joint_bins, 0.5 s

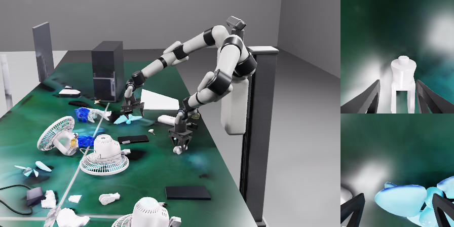R joints -57 37 -67 -72 -12 37 -80, 472 -265 56, -24 -11 -97, 96 -18 -22, 82. L joints -56 53 -96 -124 -37 24 -58, 262 96 20, 0 0 -100, -65 76 0, 45. Camera 477 1802 824, -9 -93 -34, -100 10 0

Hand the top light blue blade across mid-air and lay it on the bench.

132 128 129 130 128 127 132 203 128 128 128 128 128 128 128 129
